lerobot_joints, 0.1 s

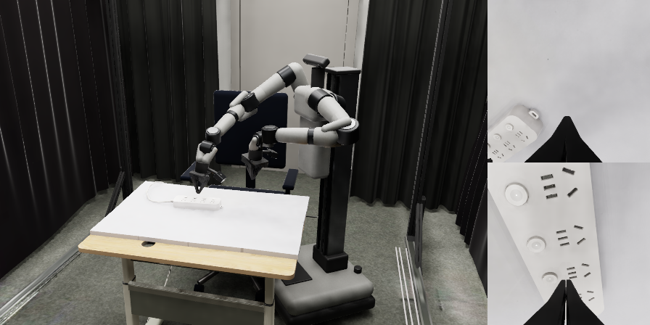R joints -60 -4 -66 -46 -36 -4 -66, 563 58 72, 17 -1 -98, 64 76 10, 1. L joints -24 74 -27 -134 -25 -34 -78, 351 160 147, 2 -15 -99, -28 95 -15, 0. Camera 934 1713 816, -31 -89 -34, -94 33 0
{"right_j1.pos": -60.2, "right_j2.pos": -3.7, "right_j3.pos": -65.5, "right_j4.pos": -46.4, "right_j5.pos": -36.0, "right_j6.pos": -4.3, "right_j7.pos": -65.7, "right_grip.pos": 1, "left_j1.pos": -23.9, "left_j2.pos": 73.8, "left_j3.pos": -27.0, "left_j4.pos": -134.0, "left_j5.pos": -25.2, "left_j6.pos": -34.4, "left_j7.pos": -77.6, "left_grip.pos": 0}

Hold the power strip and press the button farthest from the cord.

{"right_j1.pos": -59.9, "right_j2.pos": -2.8, "right_j3.pos": -64.2, "right_j4.pos": -47.3, "right_j5.pos": -33.7, "right_j6.pos": -2.7, "right_j7.pos": -65.1, "right_grip.pos": 0, "left_j1.pos": -23.2, "left_j2.pos": 71.9, "left_j3.pos": -26.9, "left_j4.pos": -132.9, "left_j5.pos": -25.9, "left_j6.pos": -31.8, "left_j7.pos": -76.8, "left_grip.pos": 0}
